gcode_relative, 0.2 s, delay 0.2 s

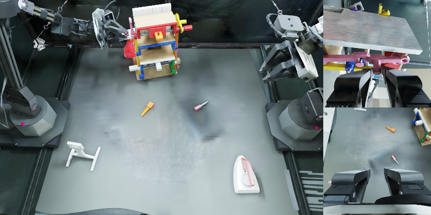R -5 -258 316, -1 60 -80, 100 0 -1, 22. L 260 152 216, -28 -95 10, 16 6 99, 12. Camera -428 0 810, 54 2 -84, 2 -100 -1

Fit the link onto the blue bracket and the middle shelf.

T1 G91 G1 X0.0 Y0.0 Z0.0 A0.0 B0.0 C0.0 S21.3
T2 G91 G1 X-4.8 Y-0.9 Z-0.1 A0.5 B-2.1 C0.0 S0.0
